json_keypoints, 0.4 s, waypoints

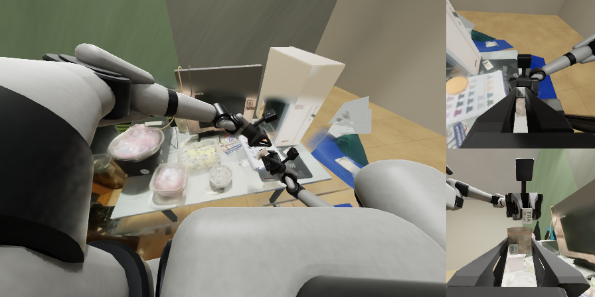R 425 -117 206, 10 76 64, 99 -4 -10, 41. L 440 -132 258, -8 -83 -56, -100 3 9, 14. Base. Camera 62 58 620, 69 0 -72, 0 -100 0
{"right": {"points": [413.1, -208.4, 128.9, 394.1, -115.8, 208.9, 455.1, -118.1, 202.6]}, "left": {"points": [449.8, -33.1, 324.5, 423.3, -131.7, 259.1, 457.6, -132.8, 256.0]}, "base": [0.0, 0.0, 0.000]}

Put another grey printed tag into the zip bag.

{"right": {"points": [413.0, -208.2, 128.9, 396.6, -115.7, 208.6, 452.4, -117.9, 202.9]}, "left": {"points": [448.4, -26.4, 318.2, 423.3, -125.0, 252.7, 455.1, -126.0, 249.8]}}
